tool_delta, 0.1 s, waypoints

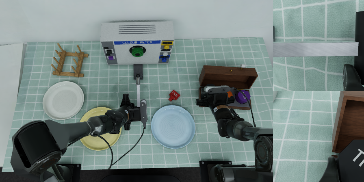R 288 784 323, 0 56 83, 100 -5 3, 50. L -38 825 260, 23 85 48, 1 49 -87, 18. Camera 858, -2 92 38, 100 2 0

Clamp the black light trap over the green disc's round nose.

R520471496509512469458 L501502501500500500482
